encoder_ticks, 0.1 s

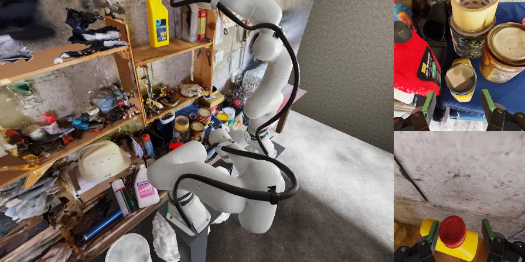R joints -6 -8 24 -74 1 121 8, 593 -95 821, 79 22 -57, 24 -97 -5, 64. L joints -3 -72 -111 -158 -42 148 -75, 200 -20 101, 80 14 -58, 15 -99 -3, 67. Camera -425 614 976, 54 -52 -66, -69 -72 0
1976,1960,2316,1210,2057,3430,2143,64,2016,1229,783,246,1573,3728,1191,67

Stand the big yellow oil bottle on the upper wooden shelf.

1976,1964,2318,1254,2048,3387,2140,64,2111,1226,716,267,1539,3807,1194,66
